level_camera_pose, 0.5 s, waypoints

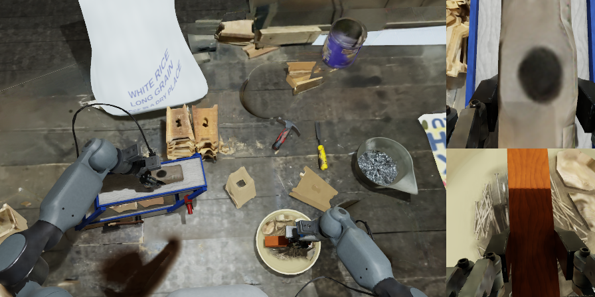R 261 1441 289, -36 93 0, -1 -1 100, 36. L -208 1239 475, 49 87 10, 21 0 -98, 52. Camera 1494, 1 90 43, 100 -1 0
R565860322464593500499499600036 L448810369549587510521500402052

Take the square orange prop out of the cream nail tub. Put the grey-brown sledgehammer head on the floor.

R565851322464593500499500600019 L448803368549587510521500402032
